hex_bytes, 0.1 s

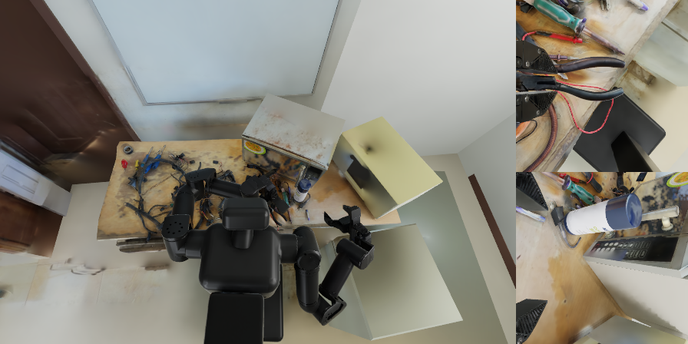R 416 1178 416, -26 59 76, 94 -1 33, 103. L 95 1226 429, 12 99 -10, -78 4 -62, 22. Camera 1329, 2 88 47, 100 -2 0

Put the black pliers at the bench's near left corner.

8008008008008008000007D882D7EE800800800FFF
